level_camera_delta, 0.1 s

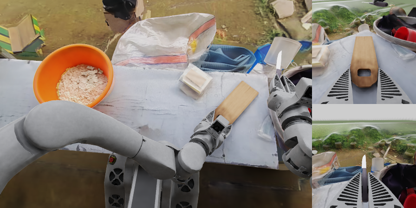R 413 605 316, 27 49 83, 95 0 -31, 15. L 232 744 206, 53 64 55, 71 1 -70, 75. Camera 767, -4 94 35, 100 4 0

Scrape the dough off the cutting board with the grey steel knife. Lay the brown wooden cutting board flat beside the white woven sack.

R500500500500500500485 L502504499500500499464
